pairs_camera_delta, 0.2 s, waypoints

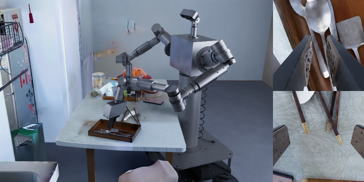R -49 65 2046, 1 95 31, -100 -1 8, 78. L -154 211 1714, -25 91 34, 57 -15 81, 16. Camera 847, 0 -94 -34

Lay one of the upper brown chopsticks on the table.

R: position x=+29 y=+15 z=-21 rotation rx=+6.0 ry=-12.5 rz=-3.4 | L: position x=+0 y=+0 z=+0 rotation rx=+0.1 ry=-0.2 rz=-0.1 grip=-1
